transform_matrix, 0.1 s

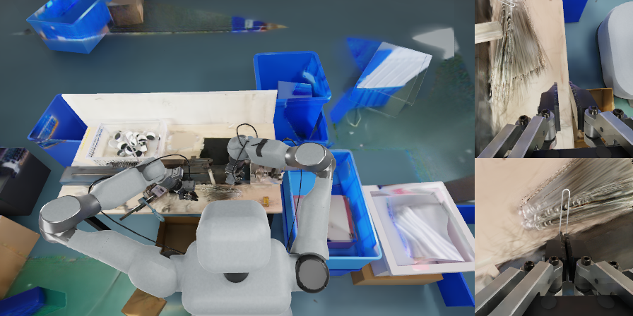R 499 32 76, 2 14 -99, 36 92 14, 5. L 390 202 123, 0 -44 -90, -100 0 0, 12. Camera -157 -23 1263, 56 2 -83, 0 -100 -3
right matrix: -0.932 0.361 0.025 0.499 0.361 0.922 0.139 0.032 0.027 0.138 -0.990 0.076; gripper: 0.005
left matrix: 0.001 -1.000 -0.002 0.390 -0.899 0.000 -0.437 0.202 0.437 0.002 -0.899 0.123; gripper: 0.012

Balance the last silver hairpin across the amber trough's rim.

right matrix: -0.990 0.141 0.021 0.484 0.143 0.980 0.139 0.019 -0.001 0.141 -0.990 0.072; gripper: 0.004
left matrix: 0.000 -1.000 -0.002 0.390 -0.900 0.001 -0.437 0.202 0.437 0.002 -0.900 0.122; gripper: 0.011
